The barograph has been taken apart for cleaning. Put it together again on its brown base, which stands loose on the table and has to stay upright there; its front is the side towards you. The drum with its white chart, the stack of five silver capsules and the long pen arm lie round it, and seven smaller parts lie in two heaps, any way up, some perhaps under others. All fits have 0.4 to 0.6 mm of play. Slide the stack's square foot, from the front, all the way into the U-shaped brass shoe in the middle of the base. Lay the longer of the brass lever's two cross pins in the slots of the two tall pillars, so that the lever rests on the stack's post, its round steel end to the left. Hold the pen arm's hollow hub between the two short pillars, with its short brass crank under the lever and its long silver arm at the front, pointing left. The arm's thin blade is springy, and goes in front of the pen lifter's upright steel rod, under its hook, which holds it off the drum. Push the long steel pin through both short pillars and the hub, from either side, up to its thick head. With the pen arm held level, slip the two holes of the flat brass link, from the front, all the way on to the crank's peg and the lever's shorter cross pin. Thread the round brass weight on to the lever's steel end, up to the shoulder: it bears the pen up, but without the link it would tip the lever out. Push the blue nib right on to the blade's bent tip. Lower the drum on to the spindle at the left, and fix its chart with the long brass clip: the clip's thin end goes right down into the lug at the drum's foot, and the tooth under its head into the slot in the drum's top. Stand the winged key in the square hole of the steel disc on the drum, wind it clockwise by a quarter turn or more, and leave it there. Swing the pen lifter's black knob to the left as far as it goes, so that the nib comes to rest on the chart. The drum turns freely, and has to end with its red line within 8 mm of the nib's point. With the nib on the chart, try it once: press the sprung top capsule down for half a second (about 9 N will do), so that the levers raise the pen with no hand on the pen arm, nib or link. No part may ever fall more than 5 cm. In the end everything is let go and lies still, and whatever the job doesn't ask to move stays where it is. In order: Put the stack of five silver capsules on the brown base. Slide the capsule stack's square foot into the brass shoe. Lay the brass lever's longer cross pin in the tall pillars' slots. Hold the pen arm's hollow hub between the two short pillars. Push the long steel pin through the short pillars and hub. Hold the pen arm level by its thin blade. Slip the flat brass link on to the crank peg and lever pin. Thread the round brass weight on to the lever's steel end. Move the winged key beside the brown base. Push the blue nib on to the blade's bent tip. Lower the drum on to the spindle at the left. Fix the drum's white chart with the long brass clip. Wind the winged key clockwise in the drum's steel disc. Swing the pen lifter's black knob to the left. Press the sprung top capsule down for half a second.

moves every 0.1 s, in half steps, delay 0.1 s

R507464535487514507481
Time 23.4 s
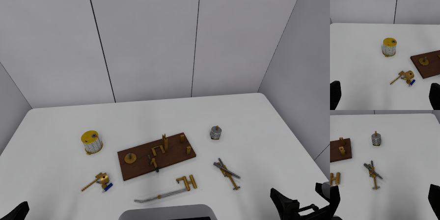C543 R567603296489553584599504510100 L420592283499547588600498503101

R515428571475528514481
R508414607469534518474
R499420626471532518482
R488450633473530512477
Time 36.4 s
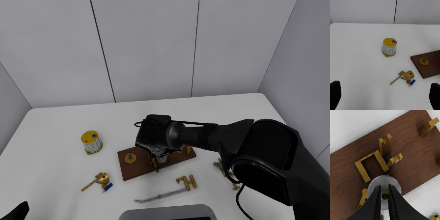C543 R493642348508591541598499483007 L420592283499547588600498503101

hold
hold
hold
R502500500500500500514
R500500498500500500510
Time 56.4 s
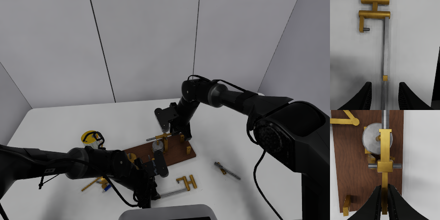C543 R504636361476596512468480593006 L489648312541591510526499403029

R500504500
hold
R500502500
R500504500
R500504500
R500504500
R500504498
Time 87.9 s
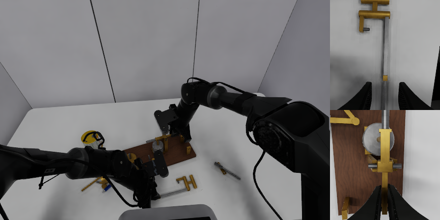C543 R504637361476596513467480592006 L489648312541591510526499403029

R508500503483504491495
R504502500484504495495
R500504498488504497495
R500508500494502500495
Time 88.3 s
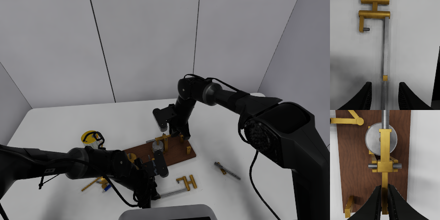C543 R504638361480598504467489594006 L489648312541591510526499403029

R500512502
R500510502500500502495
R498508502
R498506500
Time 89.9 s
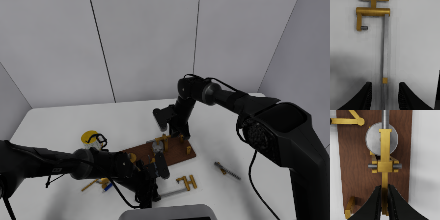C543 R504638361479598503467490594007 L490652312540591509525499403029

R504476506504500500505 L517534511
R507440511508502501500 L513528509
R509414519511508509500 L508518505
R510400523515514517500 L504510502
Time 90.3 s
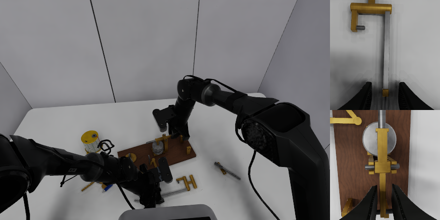C543 R503638362479598504468489594015 L492658313541591510525499403029

R556434506506536525500 L502504502
R596474483496556530500 L500504500
R621508461488570531505 L498506498498498502471
R626520453488576529505 L498506498498498502471
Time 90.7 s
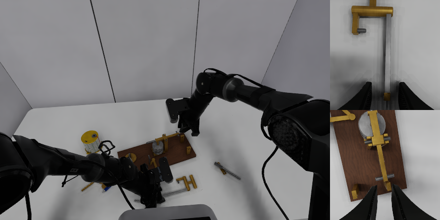C543 R514632361470595510490486598016 L493658314542590511525500403022

R619520443490578525500 L498506498498500502486
R613520438492578521500 L498504498498500502494
R607522430495576518500 L498504500498500502494
R604526425495574514500 L498504500498500500494
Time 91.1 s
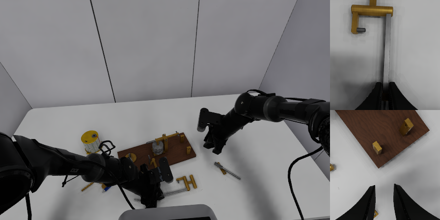C543 R535639350465592518535495594019 L493658314542590511526500403007

R566532449497550510500
R528536474498528506500 L498504500
R504518496502510504500 L498504500
R500504502
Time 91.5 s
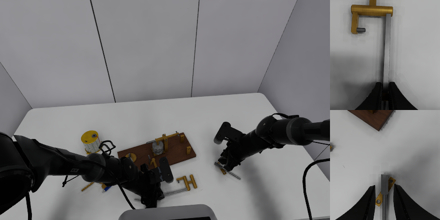C543 R545646341467591524560500580019 L493658314542590511526500403007

R498494502
R498492502
R498492502
R498492500
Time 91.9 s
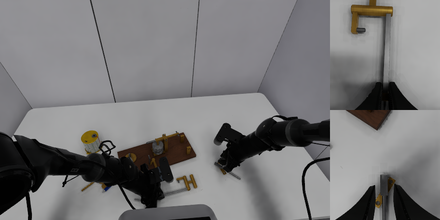C543 R546647341467591525560500580019 L493658314542590511526500403007

R498492500
R498492500
R498494502
R498494502
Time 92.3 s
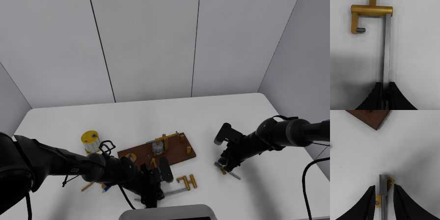C543 R546646341467591525560500580019 L493658314542590511526500403007

R498496502
R498496500
hold
hold
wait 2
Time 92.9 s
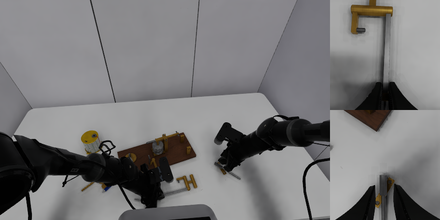C543 R546646341467591526560499580019 L493658314542590511526500403007

L500472498
L500442498500502500494
L508432525498498500494
L520426554500494498494
L525432566504490496494
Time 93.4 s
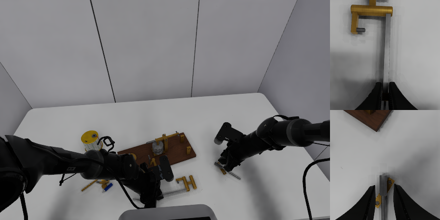C543 R546646341467591526560499580019 L492655312540591507525497403007

L526428582506486496494
L529426590506486498494
L520434584506488498494
L511446571506490498494
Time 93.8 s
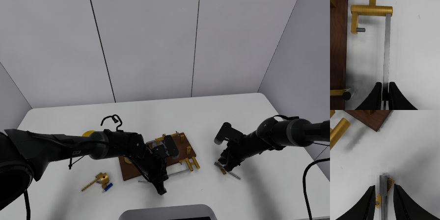C543 R546646341467591526560499580019 L497646326539592510532497405007

L504460554506492498494
L501470544506496498494
L501474538506498496494
L501476534506500494494
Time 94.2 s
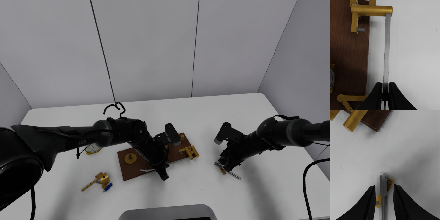C543 R546646341467591526560499580019 L497643333537592511535497406007

L503476534508500495494
L506476531509500493494
L508476529509500493494
L510474531509500493494
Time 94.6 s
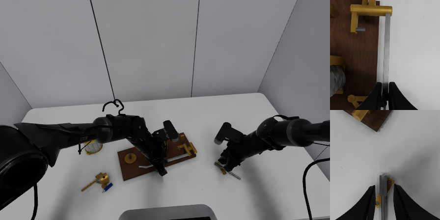C543 R546646341467591526560499580019 L496644337537592511535497406007

L512474529509498493494
L512474525509496493494
L514474523509496493494
L514476523509496493494
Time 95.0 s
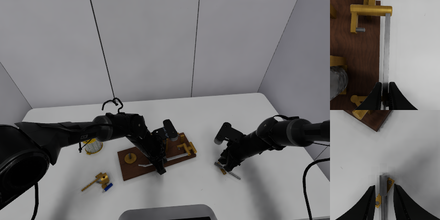C543 R546646341467591526560499580019 L496644337537592510533497406007

L514476523509494493494
L514476523509494491494
L514476523509494491494
L514476523509494493494
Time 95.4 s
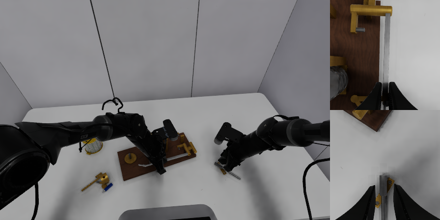C543 R546646341467591526560499580019 L496644337537592510533497406007

L514476523511494493494
L514476523511494493494
L516484531511494493494
L515494537513494493494
L513494537513494493494
L507494539511496493494
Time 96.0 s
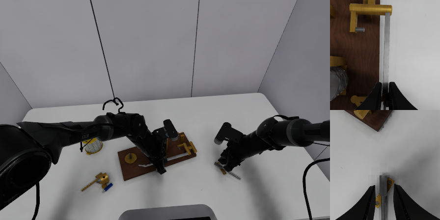C543 R546646341467591526560499580019 L496644338537592510533497406007

L503492540506496494494
L503492538506496494494
L503488534506496496494
L506486527504498496494
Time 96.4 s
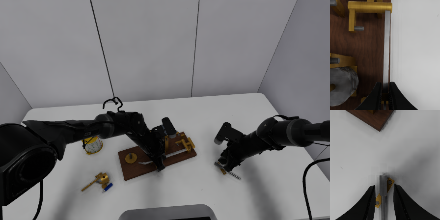C543 R546646341467591526560499580019 L495646342538592511534498406007

L506484527504498494494
L504486530506498494494
L506486529508496495494
L508486525508494495494
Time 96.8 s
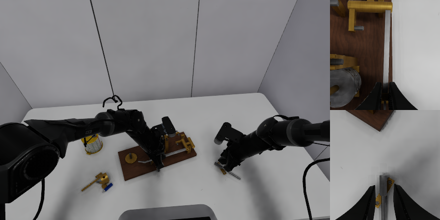C543 R546646341467591526560499580019 L494646343537592510532497405007

L508484521506494494494
L509484519506494494494
L509484519506494494494
L509482519506494494494
L509482519506494494494
L509484519506496494494
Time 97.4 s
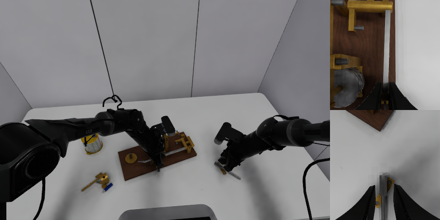C543 R546646341467591526560499580019 L494646344537592510533497406007

L509484515506496496494
L509484513506498496494
L509484511506498496494
L509486509506500496494
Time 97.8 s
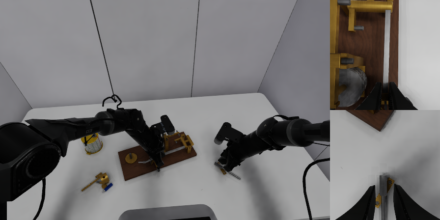C543 R546646341467591526560499580019 L494646345538592511535497406007

L509486509506500496494
L504492504504500498494
L500498502
L500498500502500498494
L498502498
L494506494498500500494
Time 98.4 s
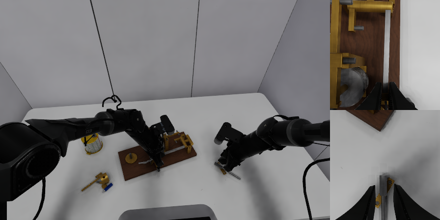C543 R546646341467591526560499580019 L494647345538592512535498406007

L495506492
L493506489496502500494
L493508489
L493506491
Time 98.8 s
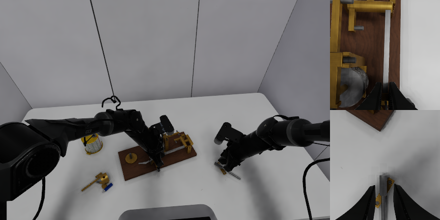C543 R546646341467591526560499580019 L494647345539592512535497406007

L494502494
L494502494
L494502494
L494502494
L494502494
L494502494
L494502494
L494502494
L494502494
L497502492
L497502492
L499502492
L497502492
L496502494
L498502496
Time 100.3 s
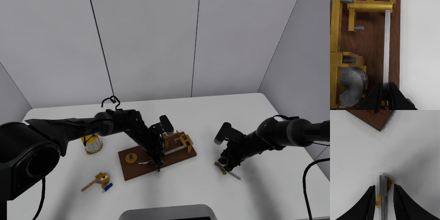C543 R546646341467591526560499580019 L494647345539591511535497406007

L498502496
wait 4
L504482500502502504494
L508464503506502506494
L512470507503500508494
L515480509503498508494
L517488509504498504494
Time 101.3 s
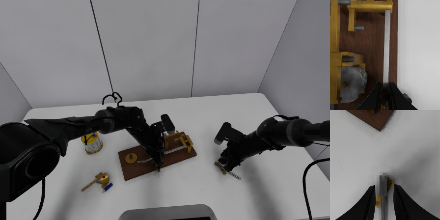C543 R546646341467591526560499580019 L493645345535593510534497406007

L519496513504498504494
L521500518502498504494
L519498515
L515500511
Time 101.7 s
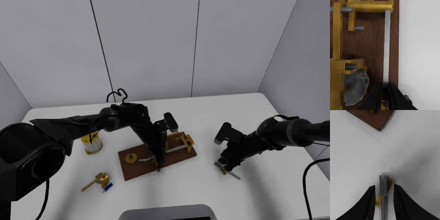C543 R546646341467591526560499580019 L494644346532594509534497406007

L510504507
L508504505
L508504505
L508504505
L508504505
L508504505
L508504505
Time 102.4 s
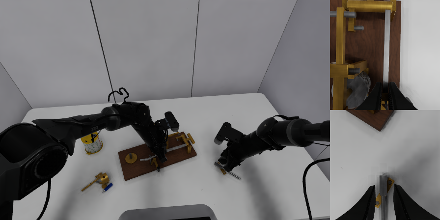C543 R546646341467591526560499580019 L495644347532594509535498406007

L506502502
hold
hold
hold
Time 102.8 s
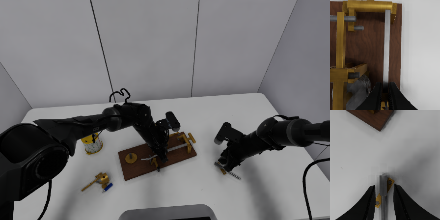C543 R546646341467591526560499580019 L496644347532594511535499406007

hold
L502492506502498498494
L505480512506498496494
L503486508
L502492502502500498494
L502492500
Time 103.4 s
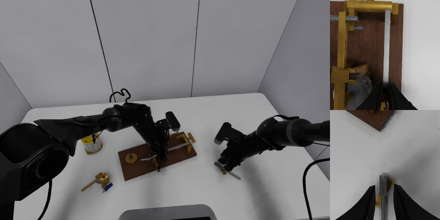C543 R546646341467591526560499580019 L496644347532594512536499407007

L502492500
L502492500
L502492500
L500492500
L500490500
L502490502
L502490502
L502490502
L502492500
L502492500
L500494500
L500496500
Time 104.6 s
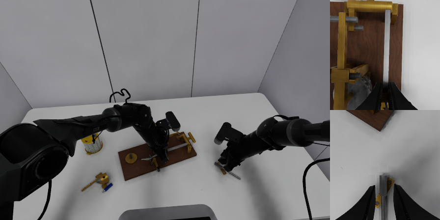C543 R546646341467591526560499580019 L496644347532594512536500407007

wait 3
L500502500
L500504500498500502494
hold
L502504500
L502504500
L502506500
L502506500
L502508500
L502508500
L500510500
L502510500
L500510500
L500510500
L500512500
L500510500
L500508500
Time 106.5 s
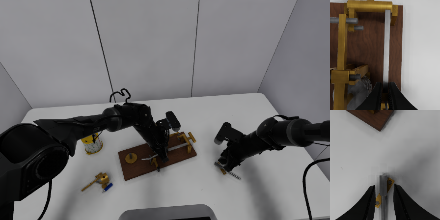C543 R546646341467591526560499580019 L496644347532594511536499407007

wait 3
L500502500
L498504500500500498494
L498508502
L498510502
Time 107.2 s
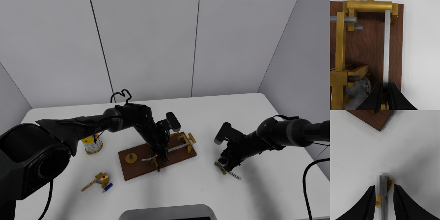C543 R546646341467591526560499580019 L496645347532594511536499407007

L498514502
L496516502
L496518502
L496514502
